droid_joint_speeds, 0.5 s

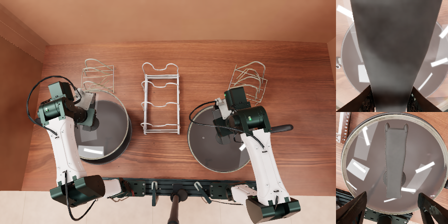R joints 13 89 90 -86 -1 -8, 272 -186 232, 7 4 -100, 35 -94 -2, 62. L joints 21 97 95 -82 0 30, 299 366 221, 9 3 -100, -14 -99 -5, 34. Camera 151 0 1019, 22 5 -98, 2 -100 -5

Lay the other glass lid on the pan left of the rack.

[0.00, 0.00, 0.00, -0.02, -0.01, 0.00, 0.32, 0.00, 0.00, -0.01, 0.01, 0.00, 0.00, 1.00]
